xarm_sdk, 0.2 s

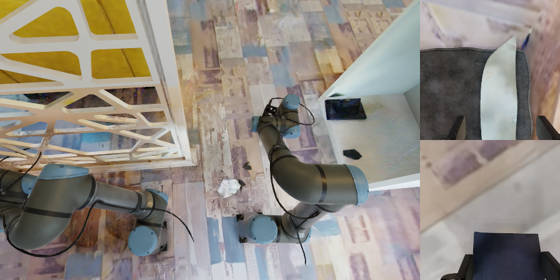R 520 -442 61, 1 0 -100, 87 -49 0, 70. L 268 871 75, -8 27 -96, 96 27 0, 75. Camera 60 3 1210, 34 -7 -94, -9 -100 4
right.set_servo_cartesian([519.6, -442.1, 60.8, 179.7, -0.4, 60.4])
right.set_gripper_position(680)
left.set_servo_cartesian([268.0, 870.7, 75.3, -179.9, -16.0, 105.7])
left.set_gripper_position(732)

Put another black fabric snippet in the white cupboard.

right.set_servo_cartesian([532.6, -528.9, 72.1, 179.8, -0.4, 66.4])
right.set_gripper_position(286)
left.set_servo_cartesian([268.0, 870.6, 75.1, -180.0, -16.0, 105.6])
left.set_gripper_position(740)
